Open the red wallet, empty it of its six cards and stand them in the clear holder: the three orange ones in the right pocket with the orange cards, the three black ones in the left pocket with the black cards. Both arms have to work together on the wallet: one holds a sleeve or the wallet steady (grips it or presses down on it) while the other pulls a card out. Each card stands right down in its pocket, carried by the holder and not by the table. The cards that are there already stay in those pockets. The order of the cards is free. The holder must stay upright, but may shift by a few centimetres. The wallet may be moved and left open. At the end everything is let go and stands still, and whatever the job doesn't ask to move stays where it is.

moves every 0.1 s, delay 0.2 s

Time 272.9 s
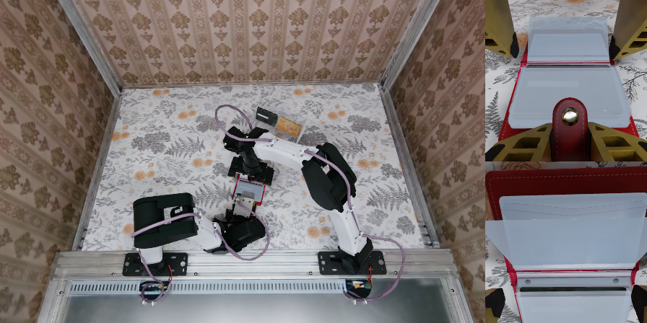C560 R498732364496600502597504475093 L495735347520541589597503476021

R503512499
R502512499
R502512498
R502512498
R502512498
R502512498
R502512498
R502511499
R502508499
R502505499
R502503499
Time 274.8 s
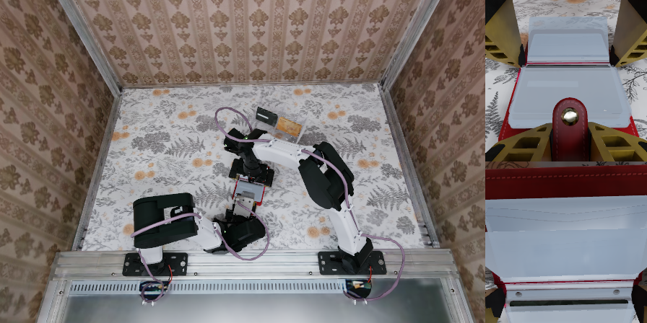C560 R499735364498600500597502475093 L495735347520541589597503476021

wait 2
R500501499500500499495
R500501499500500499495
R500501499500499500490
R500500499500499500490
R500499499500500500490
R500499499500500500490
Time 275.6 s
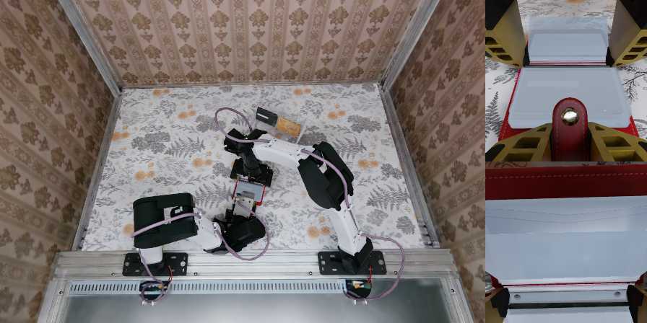C560 R499736364498600500597502475085 L495735347520541589597503476021

R500499499500500500495
R500500499500500500495
R500499499500500500495
R500499499500500500505
hold
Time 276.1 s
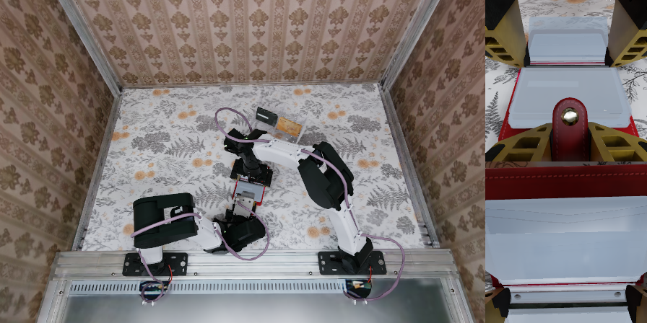C560 R499736364497600500597502475084 L495735347520541589597503476021

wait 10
R501498503
R502497506
R502496508
R503495511
R503494514
R503494516
R504494517
R504495518
R504496520
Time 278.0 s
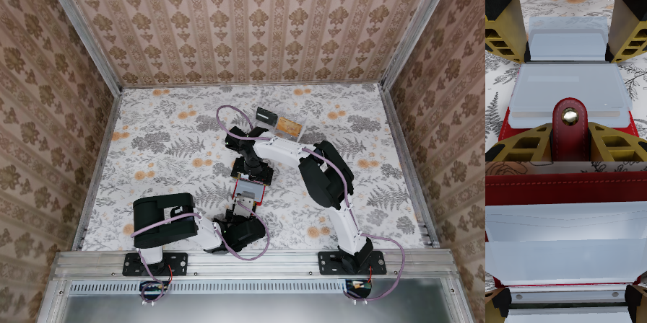C560 R499735365496600498597503475084 L495735347520541589597503476021

R504497520 L502500500499500497490
R503497519503499498500 L502500500499500497490
R502497515503499498500 L502500499499500497490
R500497511503499498500 L502500499499500497490
R501497509503499498500 L502500499499500497490
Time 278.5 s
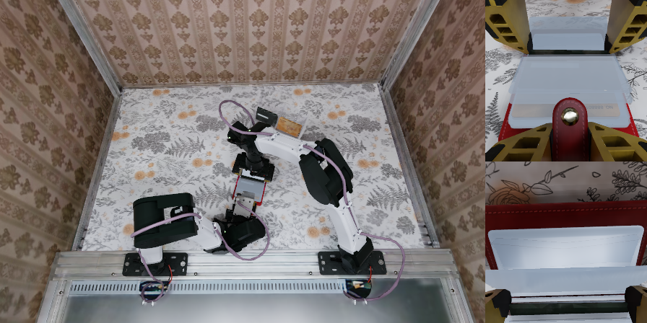C560 R500734368496600497597503474084 L495735347520541589597504476021

R501497509503499498500 L502500500499500497490
R501497509503499498500 L502500499499500497490
R501497509503499498500 L502500499499500497490
R501497509503500498500 L502500499499500497490
R501497509503500498500 L502500499499500497490
R501497509503500498500 L502500499499500497490
R501497509503500498500 L502500500499500497490
R501497509503500498500 L502500499499500497490
R501497508 L502500499499500497490
R501497505 L502500499499500497490
R502498503 L502500500499500497490
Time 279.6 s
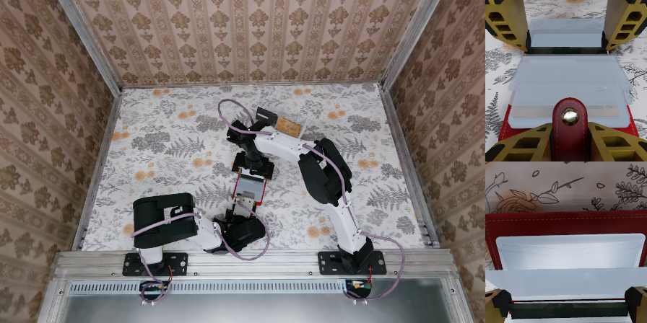C560 R500734370497600499597503475084 L495735347520541589597504476021

R502498502 L502500499499500497490
R502498502 L502500499499500497490
R502498502 L502500499499500497490
R501498502 L502500499499500497490
R502498502 L502500499499500497490
R501498502 L502500500499500497490
R501498501 L502500499499500497490
R501498501 L502500499499500497490
R501498501 L502500499499500497490
R501498501 L502500499499500497490
R501499501 L502500500499500497490
L502500500499500497490
L502500499499500497490
L502500499499500497490
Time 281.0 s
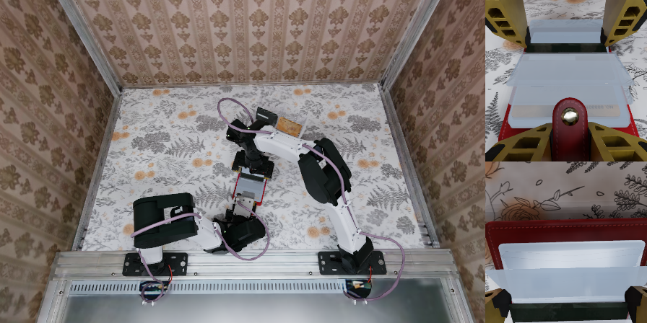C560 R500734371497600500597502475084 L495735347520541589597504476021

R502499506 L502500499499500497490
R503498510 L502500499499500497490
R504498515 L502500499499500497490
R505498517
R505498516
R503499512
R502500509
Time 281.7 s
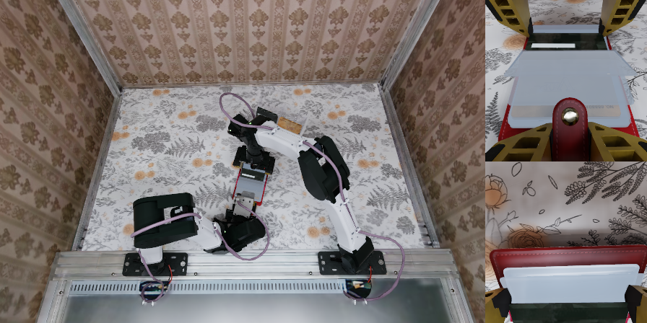C560 R501733376498600500597502475084 L495735347520541589597503476021

R500500504
R501501503
R501500503
R501501504
R501502505
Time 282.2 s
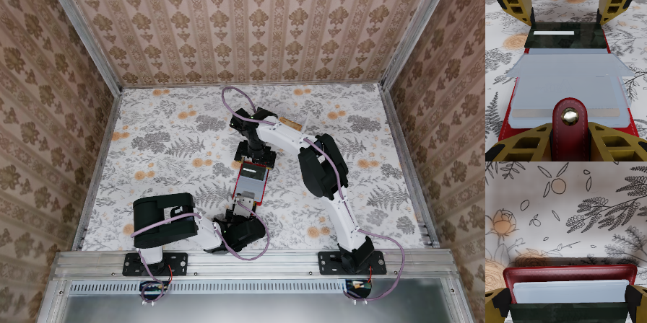C560 R502732380498600501597503475084 L495735347520541589597503476021

R501503502
R500503499
R499502496
R498502496
R498502497
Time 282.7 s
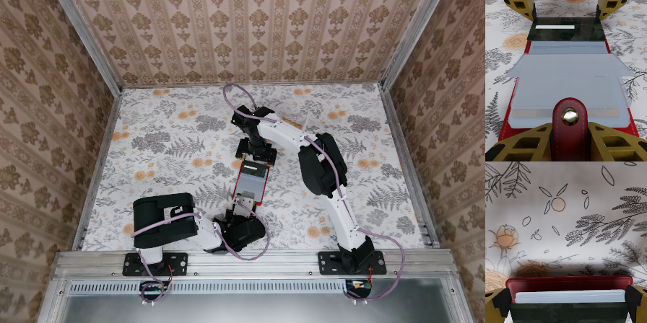C560 R503732383498600501597502475084 L495735347520541589597503476021

R497502497
R497502497
R497502497
R498502497
R498503497
R498503497
R498503496
R498503497
R500491500504500498500
R502480504509502496500
R503469507514503494500
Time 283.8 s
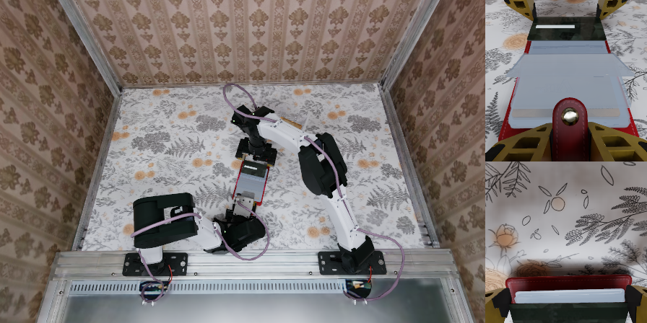C560 R504732383498600501597502475084 L495735347520541589597503476021

R504459510518504494500
R500453514522505494500
R497449517525505495500
R496450521527506495500
R497453523527506494500
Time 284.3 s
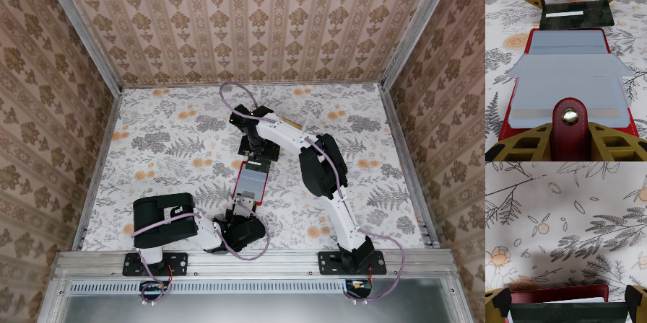C560 R507728387510598515596494473084 L495735347520541589597503476021

R497454525528506495500
R496454527529506495500
R496455527530506495500
R494453528531506496500
R493454528531506496500
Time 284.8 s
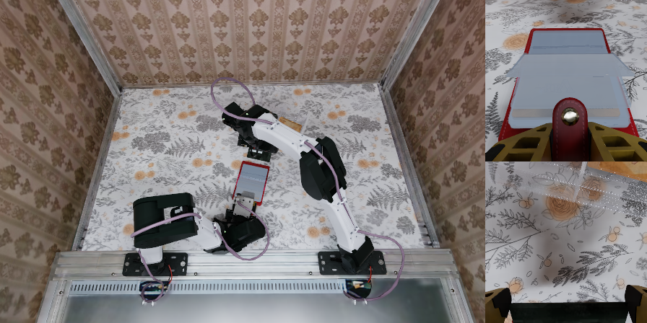C560 R509719394525589538594488468084 L495735347520541589597503476021

R493455528531506496500
R494460528530506496500
R495468528529506496500
R495475527528505496500
R494479527528505495500
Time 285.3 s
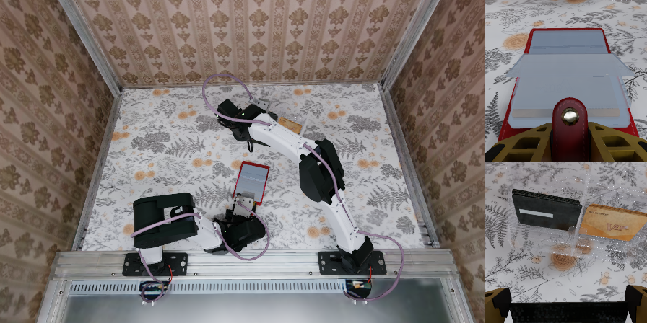C560 R510707404536571560591488461084 L495735347520541589597503476021

R494484525526504494500
R495489524525504492500
R495492523524503492500
R496491523524504492500
R496488523525504492500
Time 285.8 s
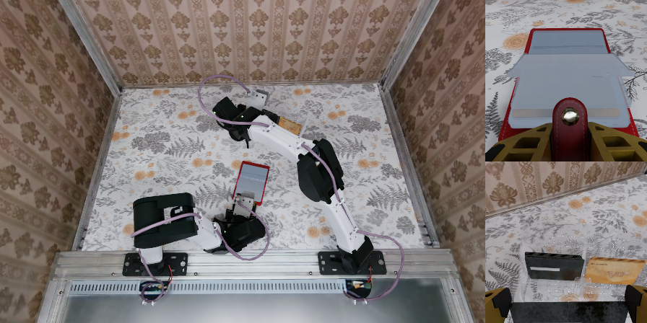C560 R510700413544548575588493453084 L495735347520541589597503476021

R497485524526504493500
R499491521520503496500
R501496518514503499500
R505499518510502502500
R507504516507502502500
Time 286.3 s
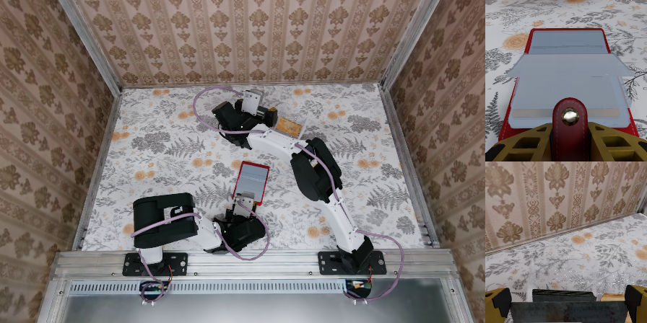C560 R510698421549525583587492451084 L495735347520541589597503476021

R504505510505501502500
R501508508504500502500
R500509507504499502500
R500509508504499502500
R500510506503499503500
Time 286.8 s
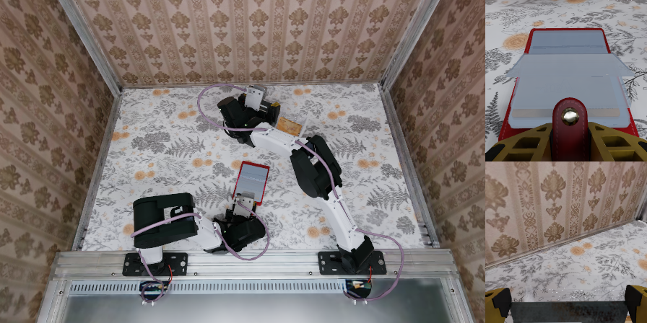C560 R513698426552521583585494448084 L495735347520541589597503476021

R500510506502499503500
R499510506502499503500
R499510507503498503500
R498510508503498504500
R497508507503498504500
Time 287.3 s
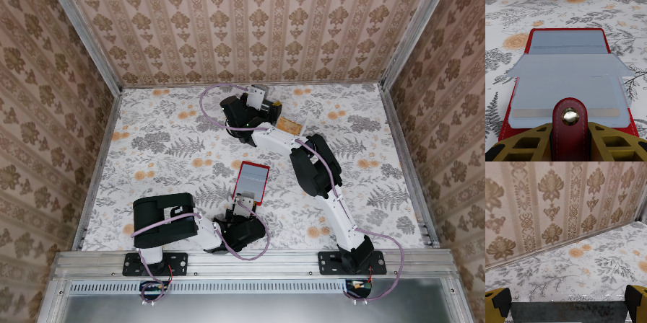C560 R515699428553520582585493447084 L495735347520541589597503476021

R495507505502498504500
R493506503502497504500
R493504503503497504500
R493502502503497505500
R493502502503497505500
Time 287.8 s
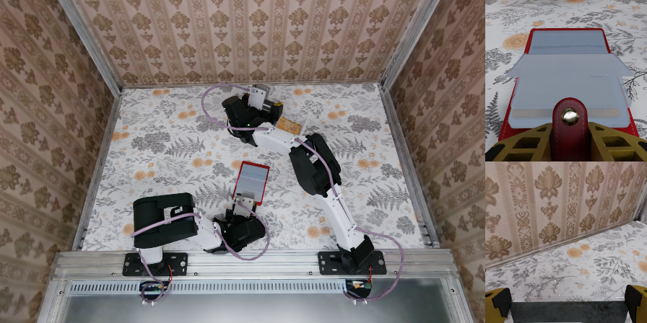C560 R516701429554520582584493447084 L495735347520541589597503476021

R493502502503497505500
R493502502503497505500
R493502502503497505500
R493502502503497505500
R493502502503497505500
R494503502503497504500
R495503501502498503500
R497502500
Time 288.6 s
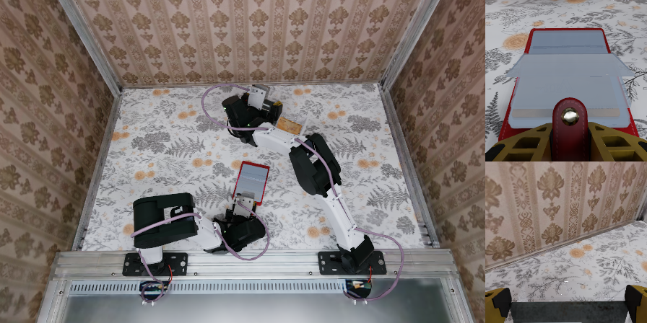C560 R515701430552520583585495447084 L495735347520541589597503476021

R497500500
R497500500
R498500500
R498500500
R498500500
R497500500
R497500500
R498500500
R499504501
R499507501
R499511502
R500515502
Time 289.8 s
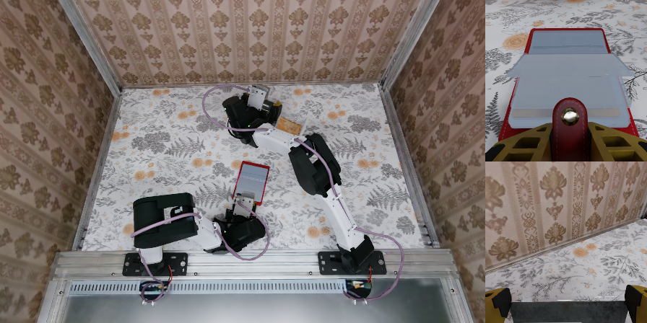C560 R515701430551520584586497448084 L495735347520541589597503476021

R500519501
R500519499
R499518499
R499516499
R499516499
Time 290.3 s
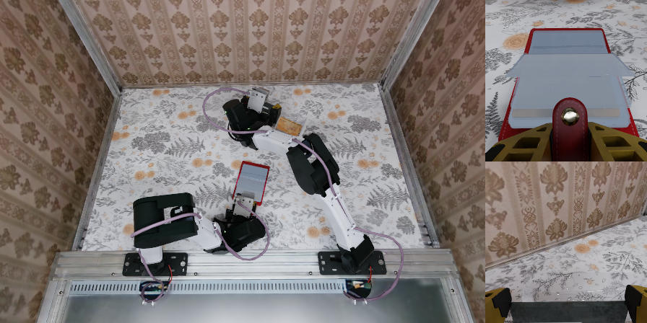C560 R514705430551520584586498448084 L495735347520541589597503476021

R499517498
R498517498
R498516498
R499513498
R499513498
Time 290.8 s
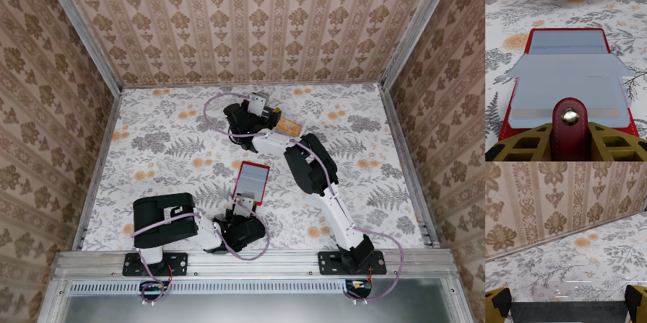C560 R515710430551520584586497449084 L495735347520541589597503476021

R499512498
R499513497
R500511497
R500508498
R499506498
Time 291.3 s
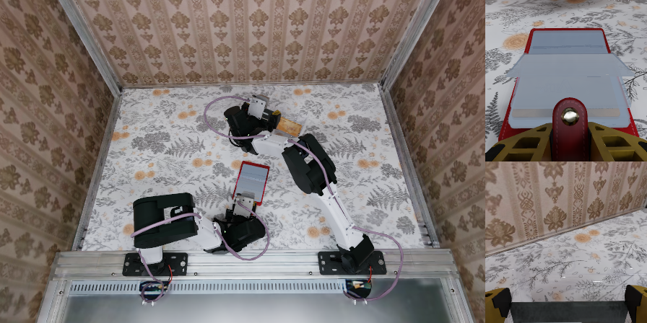C560 R515714430551520584586497449084 L495735347520541589597503476021

R499505498
R499505498
R500505498
R499505498
R499505498
R499505498
R499505498
R500505498
R500505498
R500503498
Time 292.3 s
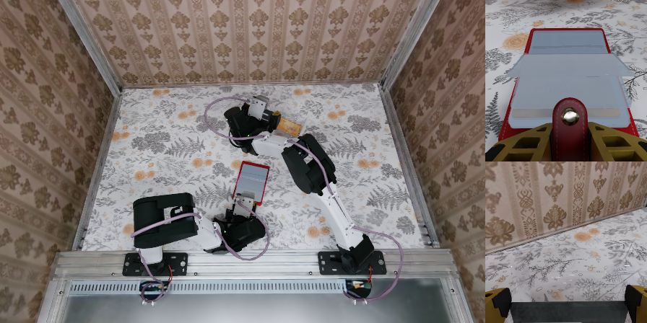C560 R515714430551520584586497449084 L495735347520541589597503476021

R499502498
R499501498
R499501498
R499501498
R499501498
R499501498
R499501498
R499501499
R499501499
R500501499
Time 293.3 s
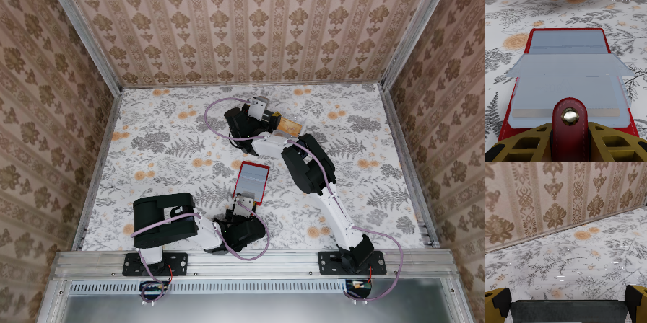C560 R515715430551520584586497448084 L495735347520541589597503476021

hold
hold
hold
R500499499501500500514
R500499499501500500511
R500498499500500500507
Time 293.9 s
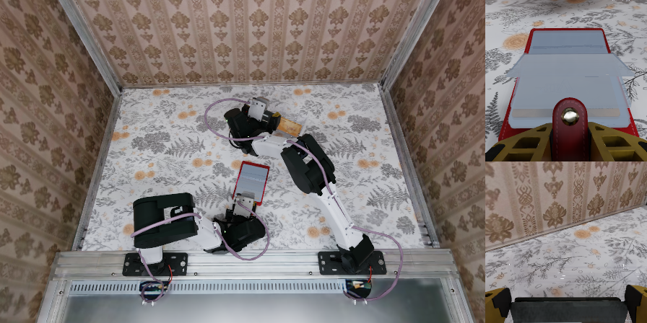C560 R515716430551520584586497448085 L495735347520541589597503476021

R499497500
R499496500
R499496500
R499496500
R499496500
R496494494
R493491489
R491489485
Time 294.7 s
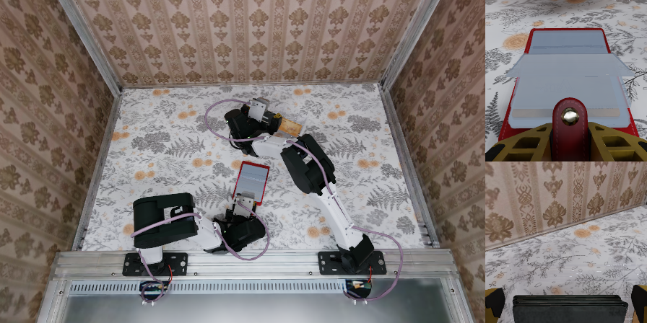C560 R515716429551520584586498449093 L495735347520541589597503476021

R491486482
R492479478
R492471475
R492463472
R491455471503503501500
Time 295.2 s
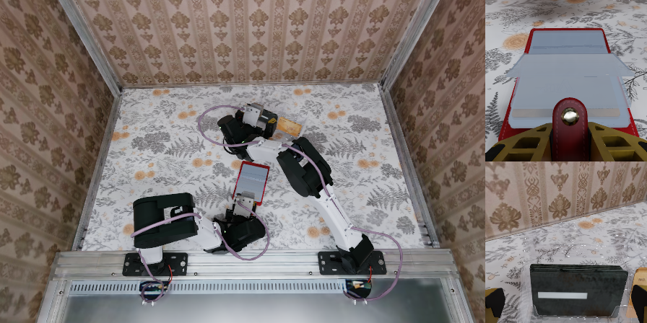C560 R509718424550521584587496450093 L495735347520541589597503476021

R497456472500498506495
R503461474496494511495
R509467475492490515490
R508474476489487517490
R504482476487485518490
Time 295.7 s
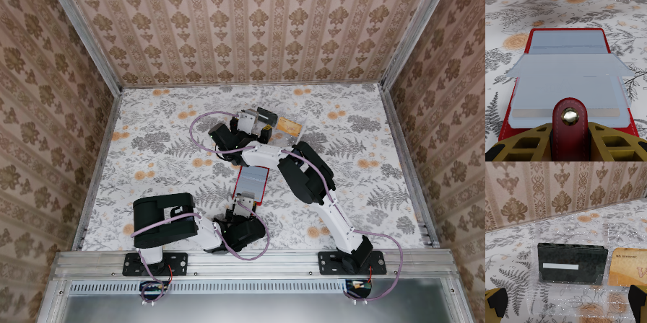C560 R505713413546526585588496453087 L495735347520541589597503476021

R501488476486483518490
R500490475485483518490
R500490475485483519490
R500488475485483520491
R500487474486482520494
